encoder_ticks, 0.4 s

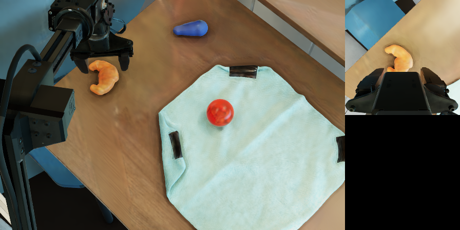R joints 34 23 9 0 58 -14, 296 193 56, 0 -1 -100, 74 -67 1, 52. Camera 41 -200 851, 30 28 -91, 69 -73 0
2440,2309,2149,2050,2705,1887,52

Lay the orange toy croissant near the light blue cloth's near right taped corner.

2446,2337,2158,2052,2670,1894,52
